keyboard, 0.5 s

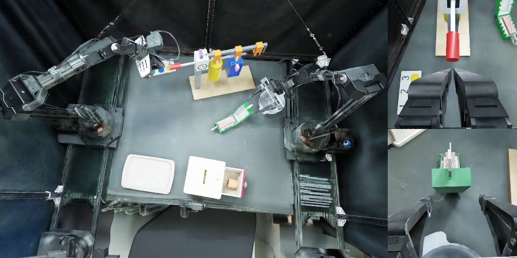R 268 963 382, -81 44 -39, -44 -2 90, 64. L -121 796 481, 63 76 14, 21 0 -98, 0. Camera 1054, 0 96 27, 100 0 0

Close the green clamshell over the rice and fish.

R> w1
